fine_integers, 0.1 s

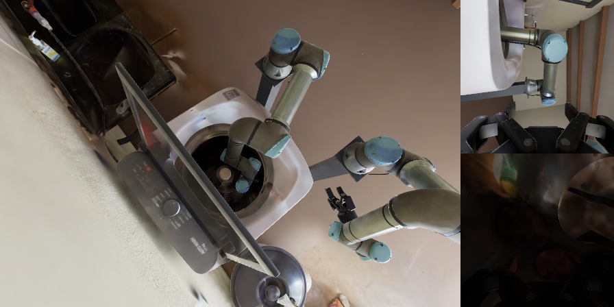R 400 25 110, -33 -13 -93, 53 -84 -7, 87. L 213 319 666, -21 -98 5, -11 7 99, 88. Camera 607 87 1806, -11 -14 -98, -79 61 0
40006,2463,10987,29329,8654,-5645,8728,21349,31867,66596,15050,-2523,-748,8760

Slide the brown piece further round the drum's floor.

34429,-2310,8343,28216,6384,-8128,8760,21345,31877,66610,15049,-2513,-747,8760
